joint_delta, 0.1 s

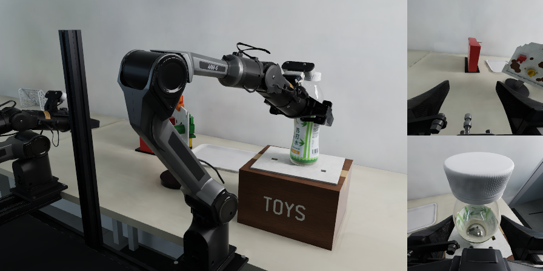R joints -15 59 -40 -2 19 1, 307 -387 276, 83 -23 -51, -27 -96 1, 100. L joints -4 1 1 4 20 -8, 178 289 185, 96 -6 -26, -4 -100 7, 100. Camera -507 -614 491, 79 52 -31, 55 -84 0

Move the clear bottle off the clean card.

R500498504507494497500
